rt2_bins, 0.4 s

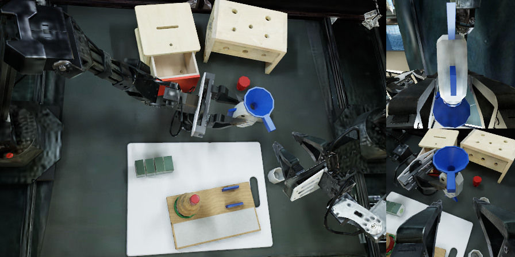R -70 -110 246, 83 38 -41, 41 -91 0, 41. L 23 -53 166, -22 -97 0, 97 -22 0, 33. Camera -252 200 863, 32 -18 -93, -6 -98 17

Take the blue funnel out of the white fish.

0 128 132 126 128 125 125 89 128 128 128 128 128 128 170
